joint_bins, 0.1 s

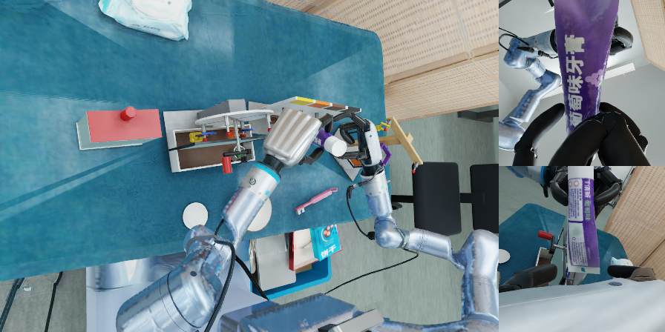R joints 34 -85 22 -94 -78 64 21, 441 -100 257, 8 98 -19, 92 0 40, 55, tips -11 90 124, -25 134 144, -25 80 84, -39 82 69, -57 80 61. L joints -58 -84 -8 -95 68 73 -24, 419 -19 306, -20 -97 12, 90 -13 42, 33, tips 27 92 117, 56 118 140, 46 80 85, 53 84 62, 67 80 48. Camera 347 493 797, 4 -56 -83, -4 -83 55

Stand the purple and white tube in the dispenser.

128 129 129 127 131 127 130 150 128 128 128 128 128 128 128 128 128 128 128 128 128 128 128 127 123 126 133 127 128 125 0 128 128 128 128 128 128 128 128 128 128 128 128 128 128 128
